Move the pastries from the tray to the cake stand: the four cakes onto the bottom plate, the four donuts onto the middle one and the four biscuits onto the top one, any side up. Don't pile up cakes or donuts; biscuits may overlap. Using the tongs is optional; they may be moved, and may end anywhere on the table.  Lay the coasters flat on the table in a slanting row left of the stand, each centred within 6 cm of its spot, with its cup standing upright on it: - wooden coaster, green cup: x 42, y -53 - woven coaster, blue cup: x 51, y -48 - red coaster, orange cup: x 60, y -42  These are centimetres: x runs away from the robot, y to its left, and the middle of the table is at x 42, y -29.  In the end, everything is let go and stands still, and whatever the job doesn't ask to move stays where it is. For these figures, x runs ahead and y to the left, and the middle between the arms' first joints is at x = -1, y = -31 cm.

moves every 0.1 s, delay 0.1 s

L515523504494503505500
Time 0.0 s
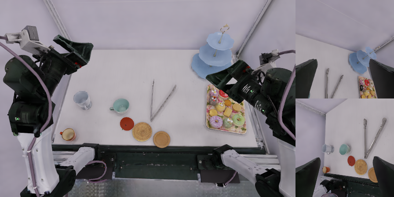C560 R558628336464534587573568503086 L444603356518495598582445482087

L529546508489506510500
L542567512483508515500
L540575516482506519500
L534574517483502521500
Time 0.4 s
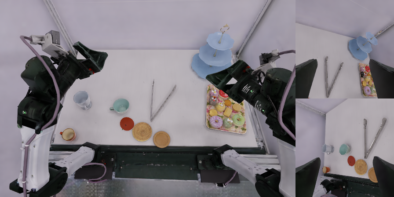C560 R558628336464534587573568503086 L457619357531511594584449479087

L533574519483502521500
L536575519483503521500
L537575518483504521500
L539575516483506521500
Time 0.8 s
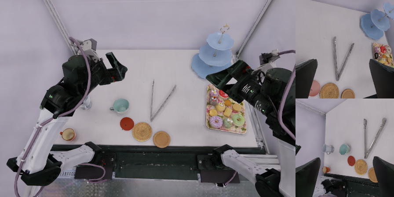C560 R558628336464534587573568503086 L470642362532535588591462482087

L539574514483507520500
L540574514483508520500
L540572511484508519500
L541572511484509519500
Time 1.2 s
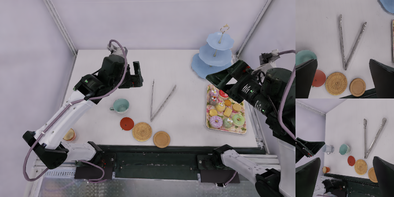C560 R558628336464534587573568503086 L484665367530558575595476480087

L542574510483510519500
L542572510483510519500
L545567510484511517500
L547561509484512515500
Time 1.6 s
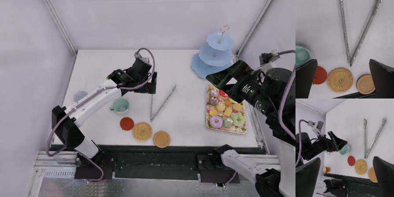C560 R558628336464534587573568503086 L497691372521578559597492476087

L547561508484512515500
L533553503488510511500
L519546498492508507500
L506525493496505504500
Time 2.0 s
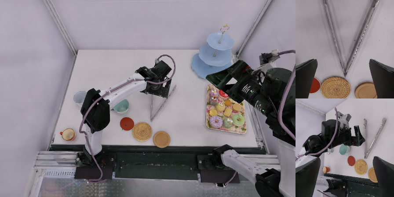C560 R558628336464534587573568503086 L508711375514588545595500469087

L504507496499504501500
L505502498501503500500
L505501498501503500500
L505501498500503500500
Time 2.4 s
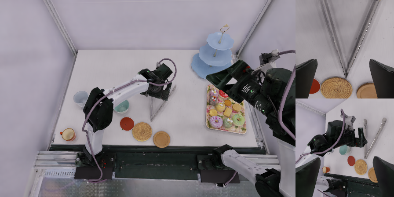C560 R558628336464534587573568503086 L508712374514588544595500468087

L504502497
L504502497
L504502497
L504502497
L504502497
L504502497
L504502497
L503502498
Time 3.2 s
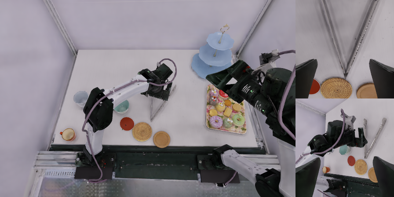C560 R558628336464534587573568503086 L508712374515588544594500467087

L502502499
hold
hold
hold
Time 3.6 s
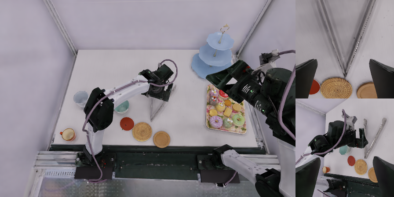C560 R558628336464534587573568503086 L509713373515589544594501466087

hold
L500512501
L500525502
L499538502
L498545502
L500541504
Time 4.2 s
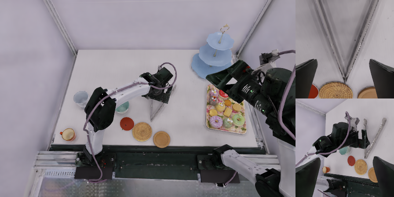C560 R558628336464534587573568503086 L508722373514589543594502466087

L502535506
L503526507503499497500
L503521506503499497500
L502513505502499498500
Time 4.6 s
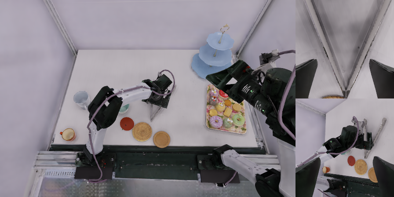C560 R558628336464534587573568503086 L509732373515589543594501465087

L501506505
L500502504501499499460
L498501502501499499460
L497501502500499500460
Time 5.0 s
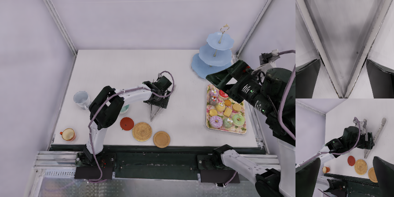C560 R558628336464534587573568503086 L510733374516588544594500465049

L496501501500499500460
L496501501500499501460
L496501501500499501471
L496501501500499501492
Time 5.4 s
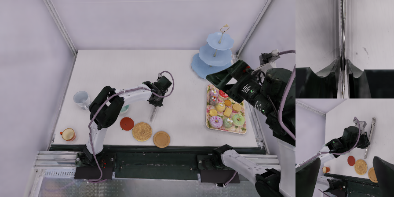C560 R558628336464534587573568503086 L510734374517588544594500465009

L496501501500499501493
L496501501500499501493
L496501500
L496501500
L496501500
L496501501
L496501500
L496501500
L495483501
L495465502
L486457518
L478451535
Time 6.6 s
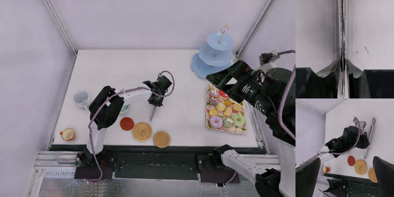C560 R558628336464534587573568503086 L509731374515589543594501465009

L469460555
L459474566
L457488567
L460500564498503501493
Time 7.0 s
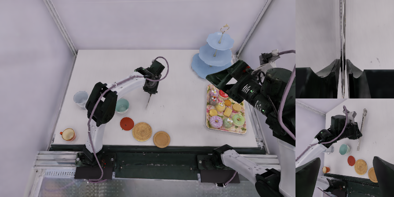C560 R558628336464534587573568503086 L499722394515587546595500469009

L464502561498505501493
L466497562499505499493
L469496559500505499493
L471497555500504498493
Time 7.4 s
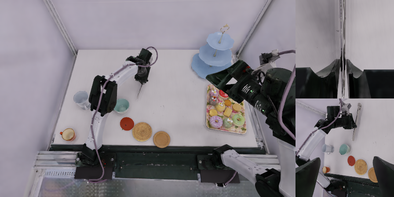C560 R558628336464534587573568503086 L487726414514589544595501469009

L480504535500504499493
L489510516499504499493
L497513501498504499493
L503513499500503498493
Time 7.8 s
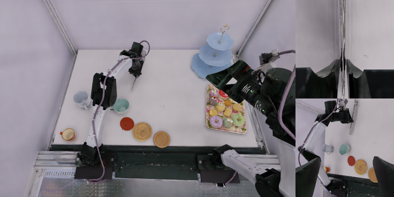C560 R558628336464534587573568503086 L480730423513589544595502468009

L505510500500502498493
L505505503
L505498505502501498493
L505497503502501498493
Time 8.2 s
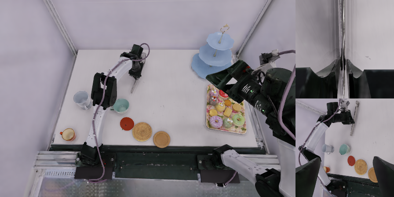C560 R558628336464534587573568503086 L480733423514589543594501467009

L504497503
L504497502
L504497502
L504497502
L504496502
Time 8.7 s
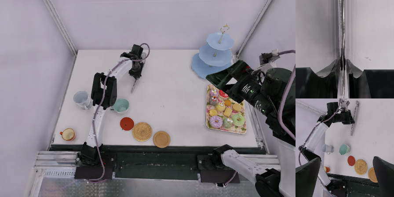C560 R558628336464534587573568503086 L480733423514589543594501467009

L504496502
L504496502
L504496502
L504496502
L504496502
L504496502
L504496502
L503496502
L503496502
L503496502
L503496502
L503496502
L503496502
L502496502
L502497501
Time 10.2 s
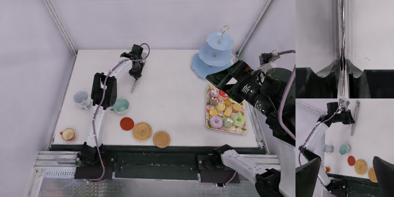C560 R558628336464534587573568503086 L480733423515589543594501466009

L502497501
L502497501
L501497501
L501497500
R484519496496499495495 L501497500500500500540
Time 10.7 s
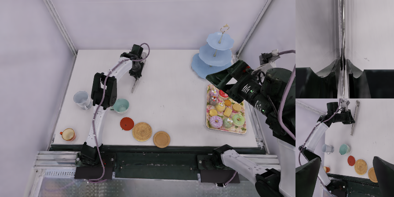C560 R558628336464534587573568503086 L481733423515589543594500466009

R469539493493498491495 L501497500500500500540
R457557490490497487500 L501497501500500500540
R466562496490506484500 L501497500501500500540
R472559502492512484500 L501497501501500500538
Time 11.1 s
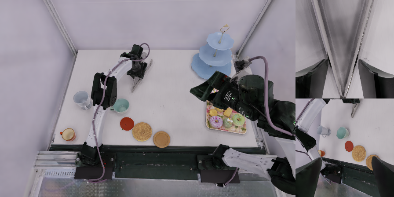C560 R543643330455547576579561509082 L481733423515589543594500466061

R470559503493512484500 L501497501500500500525
R466561501492509483500 L500497499
R465561499492507484500 L500498499
R463559496492505485500 L500479499
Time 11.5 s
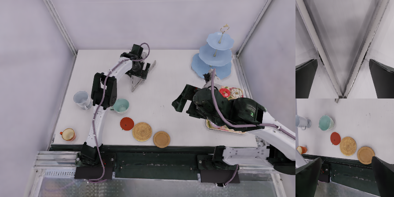C560 R529662329467563570589546500082 L481733424515589544594500466086

R462559494492503485500 L500459499
R459557492493502486500 L492442492501498500500
R457555493493501487500 L482437483501495501500
R455557492493500487500 L461450462499489503500
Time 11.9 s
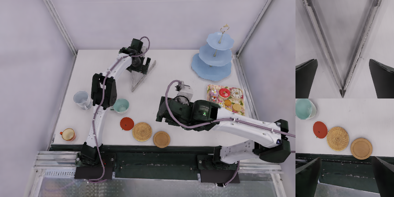C560 R515682326480576562596528497082 L482721426517586547594500466086

R454559490491499487500 L444450452501484503500
R452557488490498488500 L434450447505479503500
R450553486490497489500 L428448456511475502500
R449550486490497490500 L427450464514474502500
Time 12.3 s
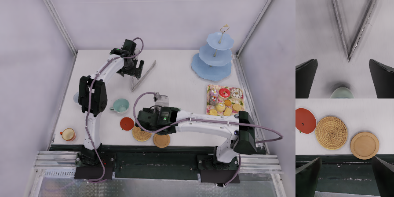C560 R501703324493584553599510497082 L467709407509588547597502477086

R451552485490497490500 L429457464513474502500
R467545488492498493500 L431461462512474502500
R482537491495499496500 L431463460511474503500
R495518494 L430464457511474503500
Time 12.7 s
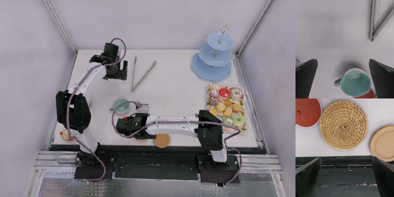C560 R489720321500589545600500499082 L448698395497582557600505498086

R499505496 L430464456510474503500
R502503496 L429467453509474503500
R505503496 L429469450507474503500
R506503496500500497500 L430473446505474504500
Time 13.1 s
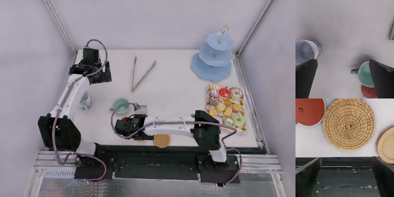C560 R487720321497589545600503499082 L428685383483573566598504520086

R507504496500500497500 L431475444504475503500
R507503496500500496500 L432477443503476503500
R508503496500500496500 L433478442503476503500
R507502496501500496500 L436479442502478503500
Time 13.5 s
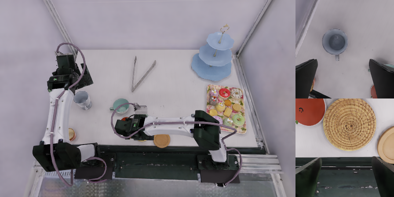C560 R487721321497589545600504499082 L406675368464566566589503545086

R507502496501500496500 L440480443501481502500
R507502496501500496500 L443480445502482501500
R507502497501500496500 L444476447503484500500
R507502497501500496500 L466480465503491500500
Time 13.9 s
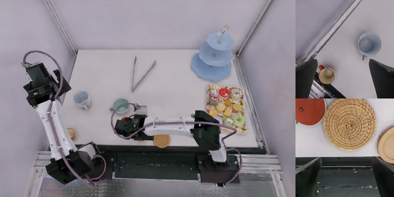C560 R487721321497589545600504499082 L385669351447563557575502567086

R507502498501500496500 L486485482
R508502498501500496500 L504494497500504500500
R508502499501500496500 L508497500499504499500
R507502499501500497500 L506497498
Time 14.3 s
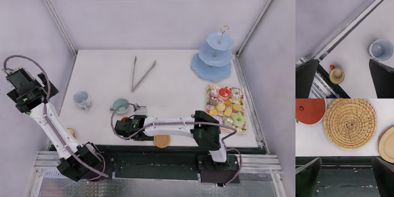C560 R486721320497589545600504499082 L380666347445561556572501569086

R507502500501500497500 L505497498
R507502500501500497500 L504496497
R506502500501500497500 L504496497
R506501500501500497500 L504496498
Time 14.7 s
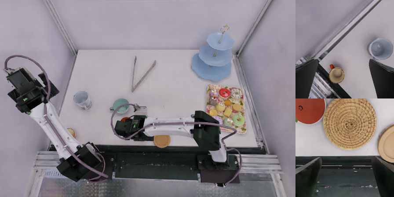C560 R487721320497589545600504499082 L380666347445562556573502569086

R506501500501500497500 L503496498
R506501500501500497500 L503495498
R506501500501500497500 L503495498
R506501500501500497500 L503495497
R506501500 L503496498
R505501500 L503496498
R503501501 L503496497
R503501501 L503496497
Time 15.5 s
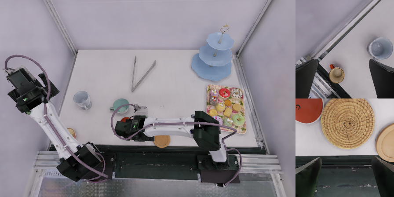C560 R487721320498590544600502499082 L381666347445562557573502569086

R502501502 L503496498
R502501502 L503496497
R502501502 L503496497
R502501502 L503496498
R502501502 L503496498
R502501502 L503496498
R502501502 L503496497
R502501501 L503496497
L503496498
L503496498
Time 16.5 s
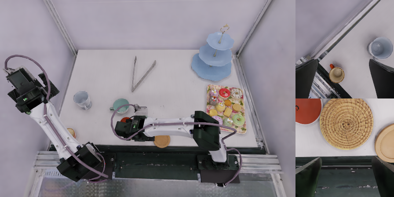C560 R488721320499589545600501499082 L381666346445562556573502569086

L502496498
L502496498
L502497498
L502497498
R499513500 L502497498
R499527499 L502497498
R498536499 L502497498
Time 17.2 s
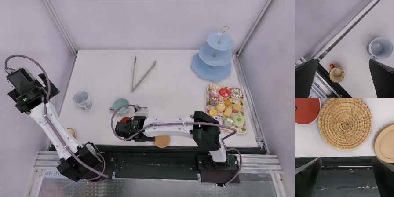C560 R490724320502589545600499499082 L381666346445562556573502569086

R493536499 L502497499
R488526501501501505500 L501497499
R486519502501501506500
R487511502501501506500
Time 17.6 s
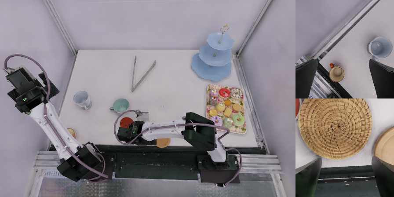C560 R491734319504589545600496499082 L381665346445562557573502568086

R489507502501500505500
R494508505500500504500
R498507509
R502506513500501502494
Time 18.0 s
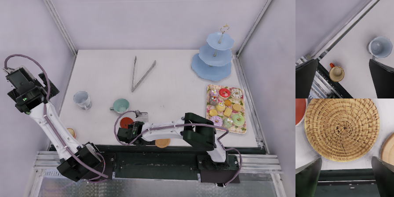C560 R489735320501589546600500498081 L381665346446562557573502568086

R504504515500501501494
R508502522501504500495
R514501529503506499500
R517501534506508499500
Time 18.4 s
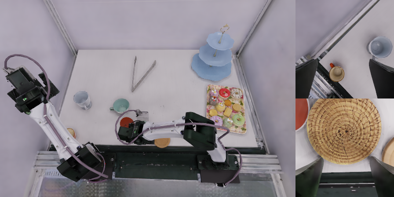C560 R489735323501588547600501496075 L381665346446562557573502568086

R519502535509509499500
R520500534512508498500
R521502534513508498500
R522503535514508498500
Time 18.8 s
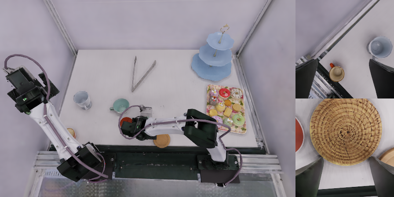C560 R493735331505583555600501490075 L381665346445562557573502568086

R522505536514509498500
R523507536514509498500
R523508535513508497500
R523510534511508497500
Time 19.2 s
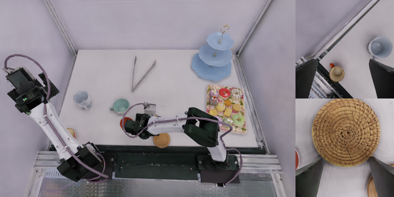C560 R498735339510574566599501484075 L381665346445562557573502568086

R523509533509508498500
R526509540509509498500
R530509545509510498500
R527510539504508498500
